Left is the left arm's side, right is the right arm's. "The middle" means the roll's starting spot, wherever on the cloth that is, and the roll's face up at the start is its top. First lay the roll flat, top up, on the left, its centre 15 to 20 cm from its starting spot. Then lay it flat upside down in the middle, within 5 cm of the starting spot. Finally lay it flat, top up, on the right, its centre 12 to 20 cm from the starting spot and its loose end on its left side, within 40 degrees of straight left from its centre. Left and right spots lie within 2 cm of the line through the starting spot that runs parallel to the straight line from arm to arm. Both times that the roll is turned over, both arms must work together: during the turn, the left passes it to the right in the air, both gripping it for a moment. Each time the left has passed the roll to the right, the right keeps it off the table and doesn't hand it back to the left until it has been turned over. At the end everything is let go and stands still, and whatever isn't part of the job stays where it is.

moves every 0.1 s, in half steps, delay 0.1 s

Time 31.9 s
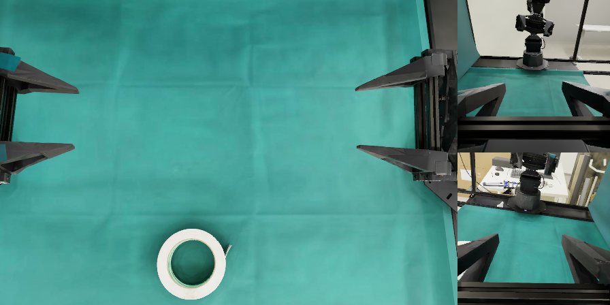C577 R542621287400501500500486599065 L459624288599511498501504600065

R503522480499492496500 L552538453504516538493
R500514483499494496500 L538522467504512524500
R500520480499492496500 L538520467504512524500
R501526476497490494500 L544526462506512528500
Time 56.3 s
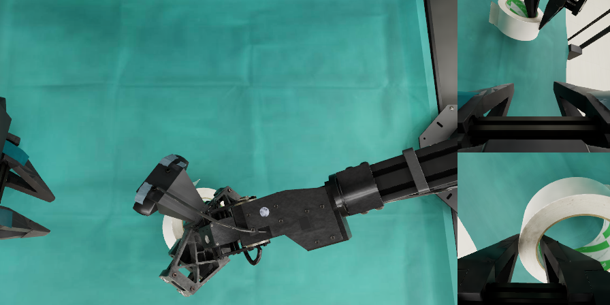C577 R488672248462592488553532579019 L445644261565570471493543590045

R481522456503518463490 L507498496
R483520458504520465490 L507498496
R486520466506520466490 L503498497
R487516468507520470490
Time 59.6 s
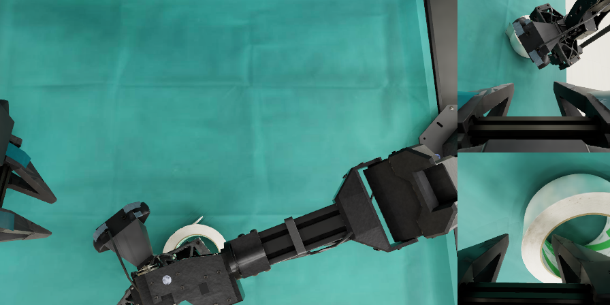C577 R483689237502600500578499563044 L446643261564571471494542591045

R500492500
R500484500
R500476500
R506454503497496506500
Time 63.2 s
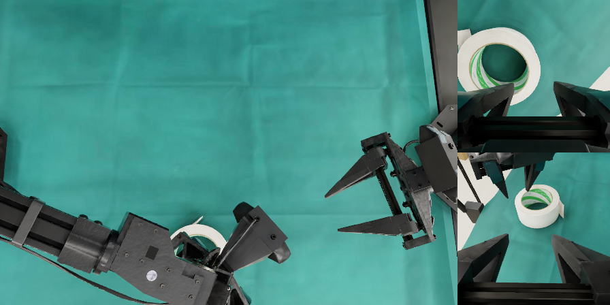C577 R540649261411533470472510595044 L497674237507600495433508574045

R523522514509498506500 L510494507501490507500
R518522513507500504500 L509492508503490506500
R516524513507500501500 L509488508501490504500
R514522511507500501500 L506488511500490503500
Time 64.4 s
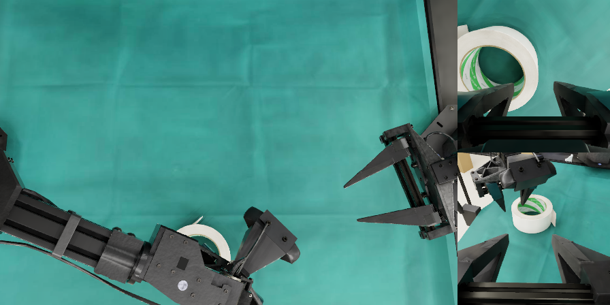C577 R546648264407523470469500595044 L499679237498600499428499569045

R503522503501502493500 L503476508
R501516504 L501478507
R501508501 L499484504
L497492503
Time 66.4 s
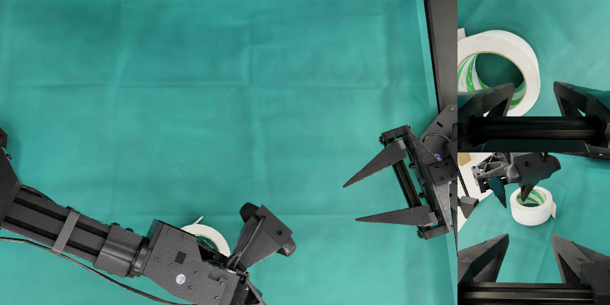C577 R547651265408526471470501595044 L499683238501600498426502567045

L496530501
L494524500
L496522501501500504488
L496522501501500504488
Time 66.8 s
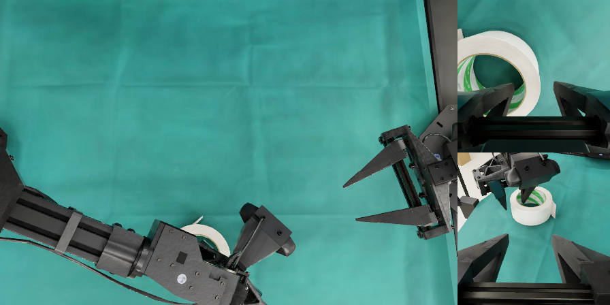C577 R547651265408526471470501595044 L499684238501600498426502567040

L496522501501500504492
L497516500
L499510499
L499504499
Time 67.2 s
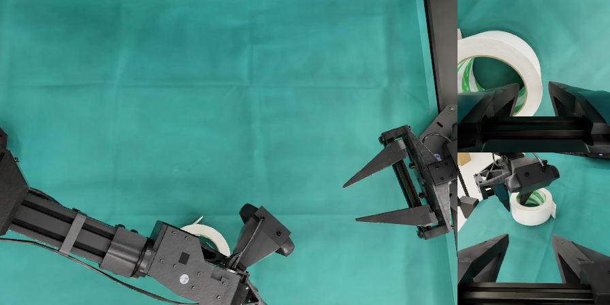C577 R547651265408526471470501595044 L499687238499600499426500567033

hold
L500500497500500500467
L500500497500500500467
L500500500500500500481
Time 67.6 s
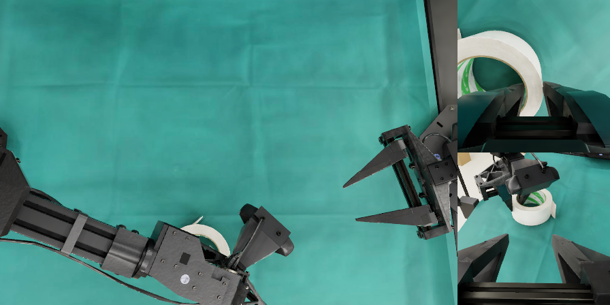C577 R547651265408526471470501595044 L499687238499600499426500567020

L500500500500500500481
L500500500500500500481
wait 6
L500492500
L500482500
L501464501497506492490
L504446504494512483490
L506434508490520473490
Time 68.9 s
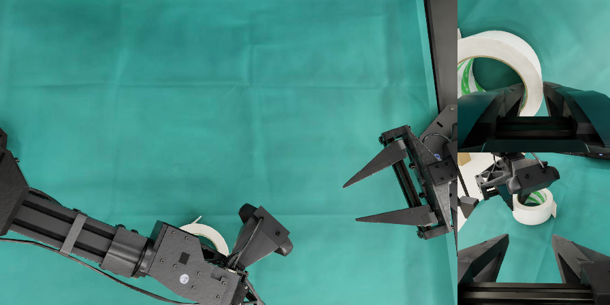C577 R547651265408526471470501595044 L498686238499600499427500568020

L509426511487524465490
L509432517487524459490
L509436520489524458490
L509438523490522456490
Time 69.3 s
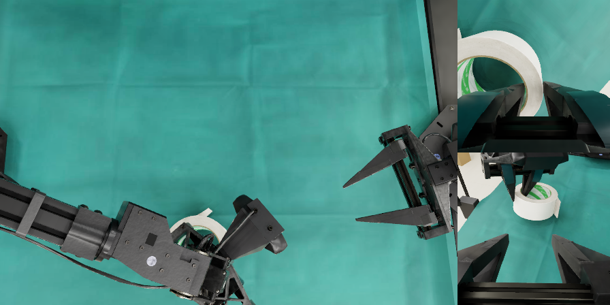C577 R547651265408526471470501595044 L498679241517598492439517577020

L509440523493522456490
L509442525496522453490
L507444527497522455490
L507448530498520453490
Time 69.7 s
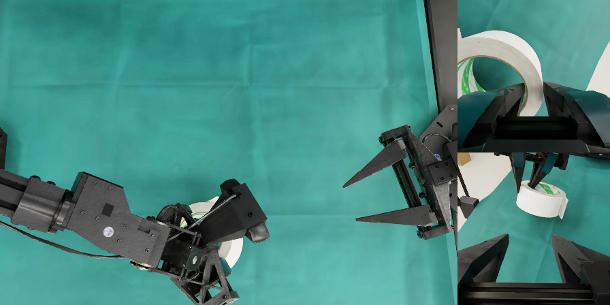C577 R547651265408526471470501595044 L499673245538591485456532584020

L507450532501518453490
R496500504 L507452532503516452490
R493500510500504503500 L506454534505516452490
R485502524499510504500 L507454535507516450490
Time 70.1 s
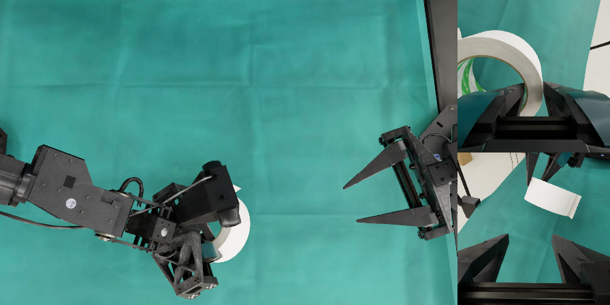C577 R546651265408526470469500595044 L499668250557580481474540588020

R479504533499514504500 L507456538508514452490
R470508550497520506500 L507458541508510452490
R463510560496526507500 L506460540508508452490
R458510568497528508500 L504460538511508452490
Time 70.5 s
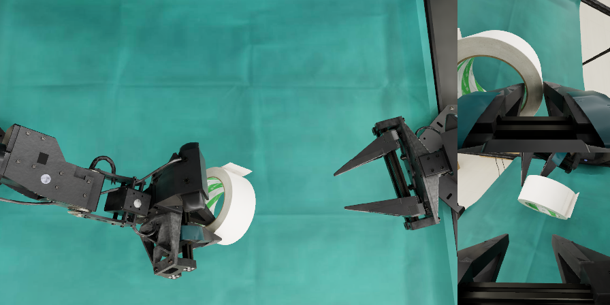C577 R542651270405522478478500597044 L500663257574564480491539592020

R456508572497528511500 L503462537517512452490
R466502554499520510500 L503466525513508465490
R461496554499520510500 L503470525513504467490
R454498555499520513500 L503472528517504463490
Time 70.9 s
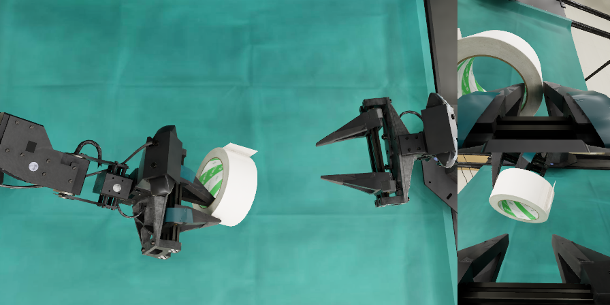C577 R536653282402517493493500600044 L500660263587546481504532595020

R461498548499518510500 L504474524511502469490
R462496550499516510500 L504474530511500469490
R461496545500514511500 L502482527515500467490
R466496543500514511500 L502488524515500473490
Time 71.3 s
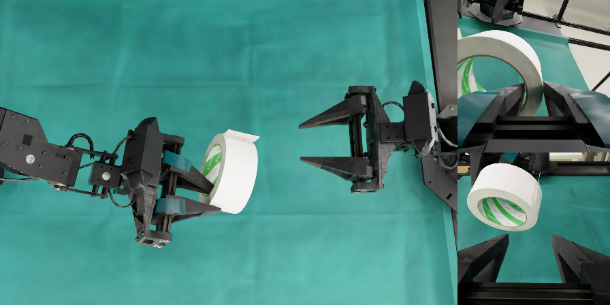C577 R530654289401512501502501600044 L501656267593533483509524597020

R469494534499510510500 L502490524514498474490
R472494528500508508500 L502492524514498474490
R473494527500506508500 L500492525514498474490
R480494520500504508500 L500492520511498480490
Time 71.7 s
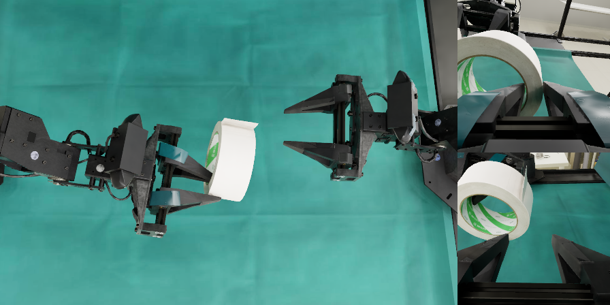C577 R524654294401508507507500600044 L501654271597520485512515598020

R482494516500504506500 L499492518511498483490
R482494513500502506500 L500494517511498483490
R483494511499502507500 L500494517511496480490
R484494513499502507500 L499494518511496480490
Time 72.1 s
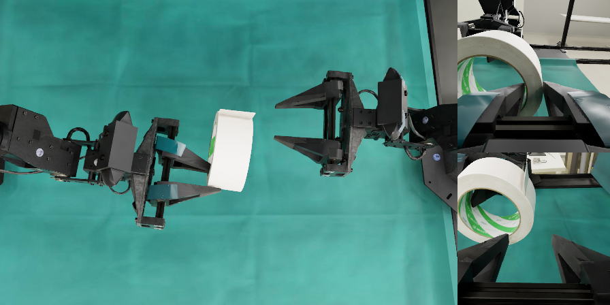C577 R521655296400505508508500600044 L501653274599511487512508599020

R487492510499502507500 L499496516511496483490
R487492510 L499494516510496484490
R490492507 L497496511507498490490
R494492506 L499498507504498496490
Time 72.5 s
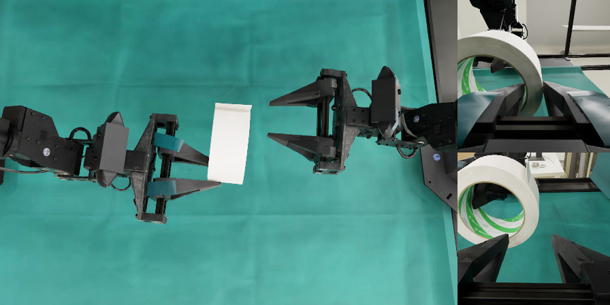C577 R519655297400502508508500600044 L501652276599502489511502599020

R497492506 L499502504
R499492504
R500494506
R499494504
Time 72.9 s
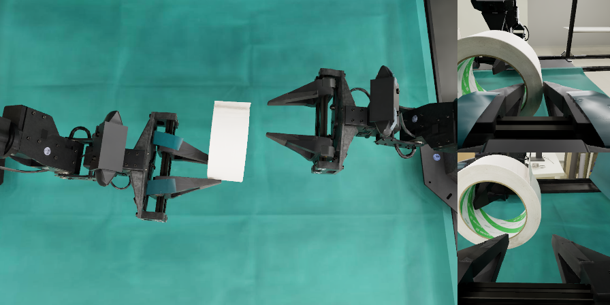C577 R519654297400502508509500600044 L501652277599502490510501599020

R500494503
R500494503
R500494500
R500496500
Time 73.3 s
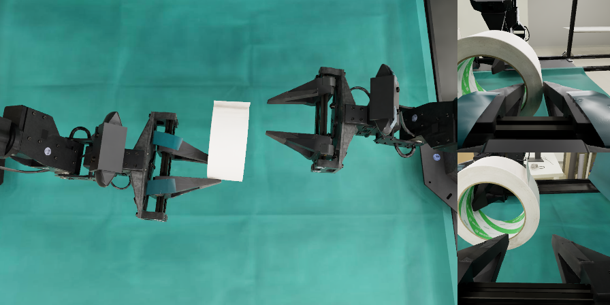C577 R519654298400502509509501600044 L501652277599501490510500599020

hold
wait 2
R492496500
R482494501500504500500
R469492503500502500500
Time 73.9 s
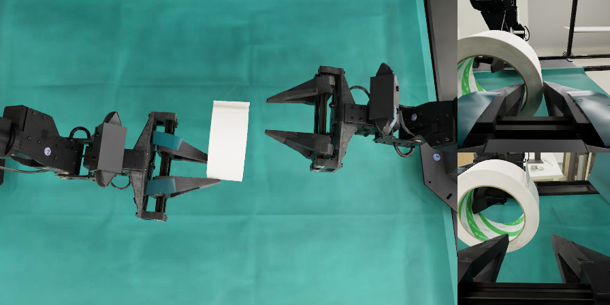C577 R518653298400501510510501600044 L501652277599501490510500599020

R463494500
R465498502501496499500
R476504502
R479508501
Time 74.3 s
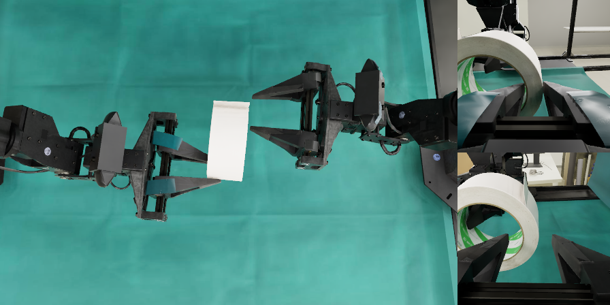C577 R512651298400500509509501600044 L501652277599501490510500599020

R480506503
R482508501
R483508503
R486508503
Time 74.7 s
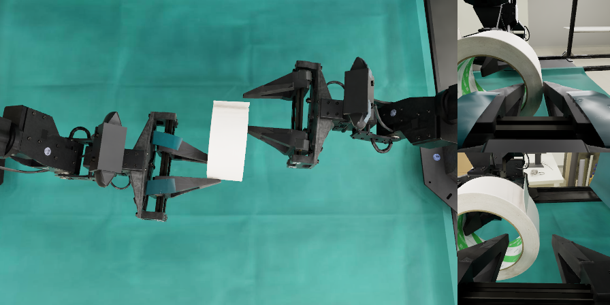C577 R509651299400500509509501600044 L501652277599501490510500599020

R487506501
R487508501
R492508500
R494508500
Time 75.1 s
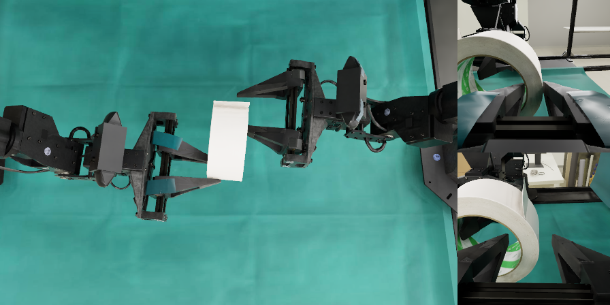C577 R507651299400500509509501600044 L501652277599501490510500599020

R497508500499500499488
R499508499499500499488
R500508500499500499493
R500506500
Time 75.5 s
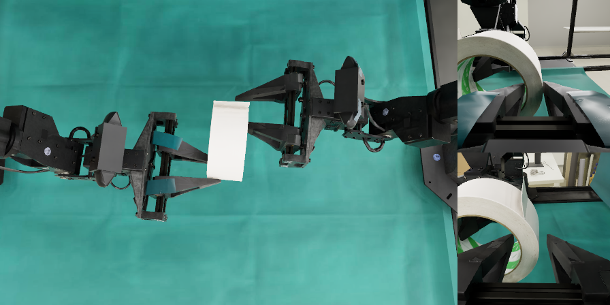C577 R506651299400500509509501600033 L501652277599501490510500599020

R500504500
hold
R500502500500500500467
R499502499500500500467
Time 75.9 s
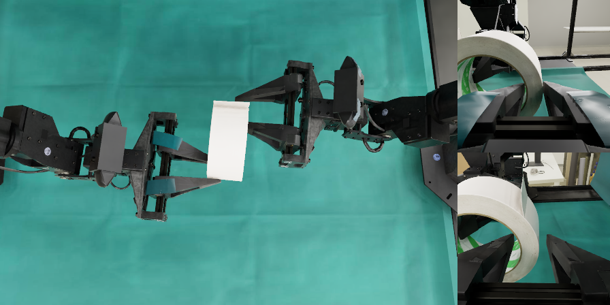C577 R506652299400501509509501600020 L501652277600501490510500600020

R500500500500500500480
R500500500501500499480
R500500500501500499480
R500500500
hold
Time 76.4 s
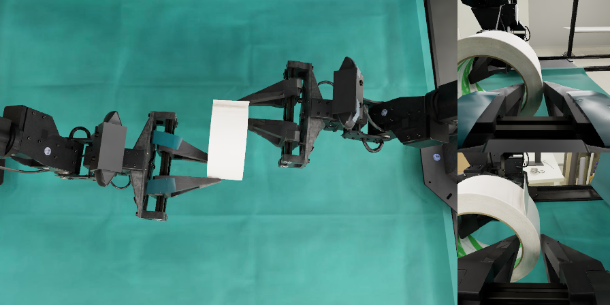C577 R506652299400501509509501600020 L501652277600501490510500600020

hold
hold
L500498500500500500527
L499500501500500500527
L500500503500500500521
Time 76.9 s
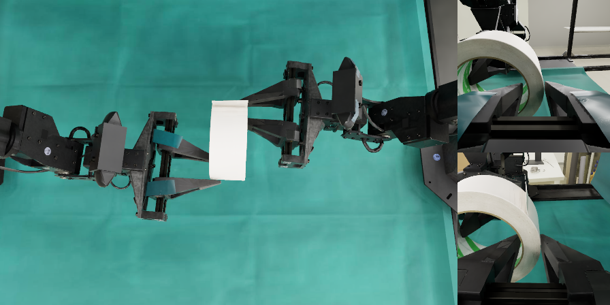C577 R506652299400502508508501600019 L501652277599501490510500599042

R501496501
R501496501
R501496501
hold
R501498501500502497490 L486502503
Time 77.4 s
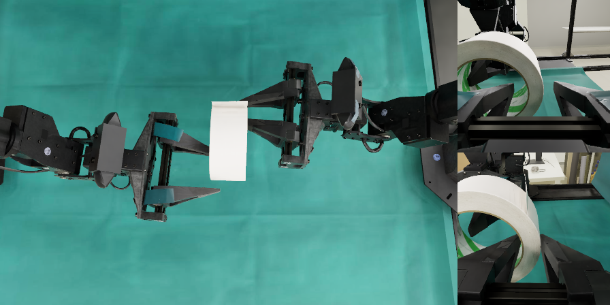C577 R506652299400502508508501600019 L501652277599501489511499599045

R501500501501502493490 L472502506
R503500497501500484490 L445498507
R506502491503498477490 L426498509
R504502490503498480490 L436498507
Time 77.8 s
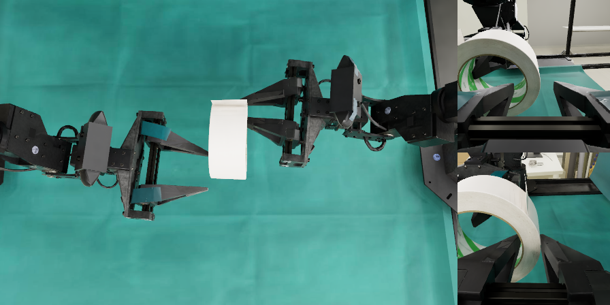C577 R507653299401509510510499600019 L493652278599501490510499599045

R506504483504496473490 L442500507
R506506475504494465490 L439502507
R507506462507488459490 L449502506
R505504455507486459490 L463504503
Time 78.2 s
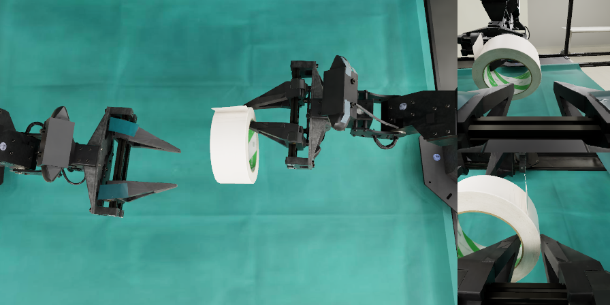C577 R509655297404526508507495600019 L485651279599501490510499599045

R505508452507484459490 L480506503
R505508446507484459490 L490506501
R505510443508482460490 L494506500
R507510439507480462490 L496506501
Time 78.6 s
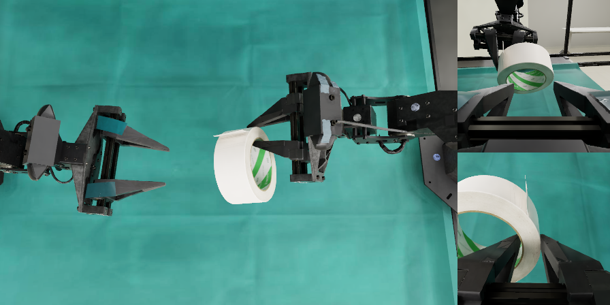C577 R512658289415553501495489599019 L482651279599500490510499599045

R507512436507478462490 L496506499
R507512436507478462490 L497504500
R507514436510478462490 L499504499
R507520436511476463490
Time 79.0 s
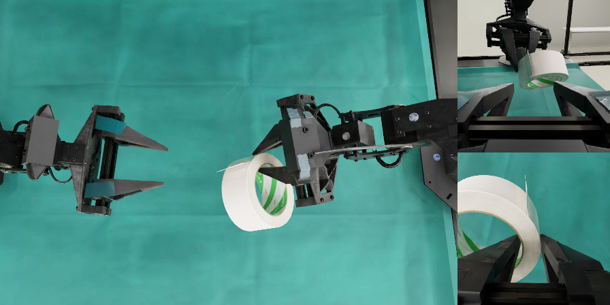C577 R515661280429570495481488598019 L481651279599501490510500599045

R508526438511476460490
R508528438511476460490
R508530438511476460490
R508532438513476462490
